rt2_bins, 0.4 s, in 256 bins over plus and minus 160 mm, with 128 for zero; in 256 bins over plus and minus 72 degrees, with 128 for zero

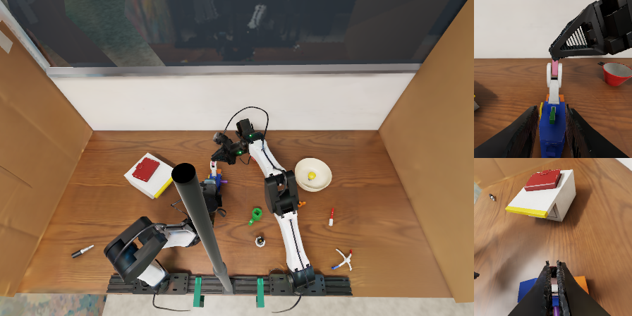R 475 69 168, -6 87 -48, 97 -7 -24, 9. L 352 79 154, 97 0 -22, 0 -100 0, 25. Camera -91 -44 1017, 55 2 -83, 1 -100 -1

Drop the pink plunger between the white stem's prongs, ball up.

0 127 128 122 128 128 128 255 128 128 128 128 128 128 188
